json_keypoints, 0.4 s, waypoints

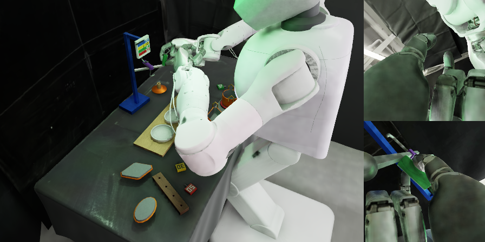R 518 -51 238, 41 78 -47, -91 38 -16, 17, tips -41 -83 196, -40 -108 195, -24 -79 95, -4 -81 90, 15 -87 80. L 360 -49 329, -20 -97 -13, 98 -19 -8, 26, tips -45 79 195, -44 113 195, -25 78 98, -4 80 93, 15 85 83. Camera -16 879 870, 32 -66 -68, -90 -43 -2
{"right": {"points": [469.4, -145.1, 294.6, 535.0, -58.3, 240.7, 501.5, -44.4, 234.9], "thumb": [-41.0, -83.5, 195.8], "index": [-40.3, -108.5, 195.4], "middle": [-23.8, -79.3, 95.3], "ring": [-4.0, -81.5, 90.4], "little": [15.0, -87.0, 80.5]}, "left": {"points": [384.3, 67.4, 344.0, 382.7, -53.5, 326.8, 337.7, -44.7, 330.7], "thumb": [-44.6, 79.2, 195.3], "index": [-43.8, 113.4, 195.2], "middle": [-25.2, 78.2, 97.8], "ring": [-4.0, 79.9, 93.1], "little": [14.8, 84.7, 82.9]}}

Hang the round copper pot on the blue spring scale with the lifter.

{"right": {"points": [469.4, -145.1, 294.4, 527.4, -55.1, 239.3, 509.1, -47.5, 236.1], "thumb": [-41.1, -83.2, 195.8], "index": [-40.1, -108.1, 195.3]}, "left": {"points": [341.0, 45.3, 335.3, 316.8, -62.8, 283.2, 274.9, -39.6, 276.9], "thumb": [-44.6, 79.3, 195.3], "index": [-43.7, 113.1, 195.1], "ring": [-4.1, 80.0, 93.1]}}
